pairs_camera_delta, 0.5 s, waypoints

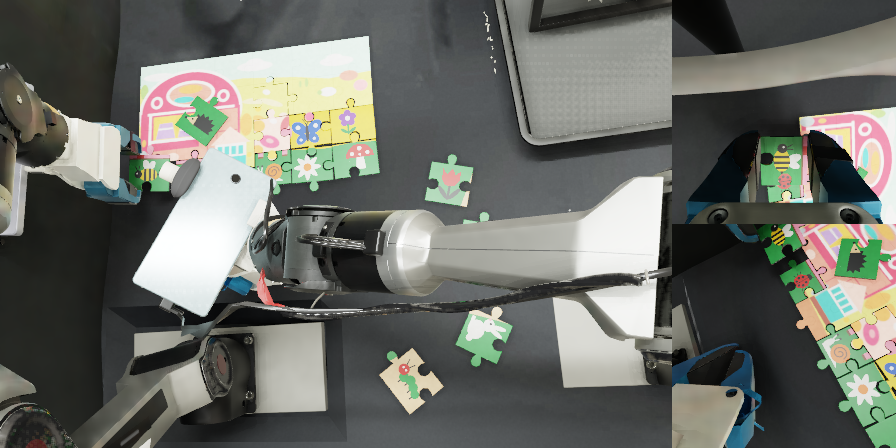R -123 40 713, -42 4 91, 44 -87 24, 0. L -255 -65 729, -1 6 100, 1 -100 6, 42. Camera 703, -16 -21 -96

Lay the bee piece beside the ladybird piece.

R: position x=-42 y=-3 z=+3 rotation rx=-1.4 ry=-5.1 rz=+2.1 | L: position x=-7 y=+3 z=+24 rotation rx=-5.7 ry=+2.1 rz=-4.1 grip=-5
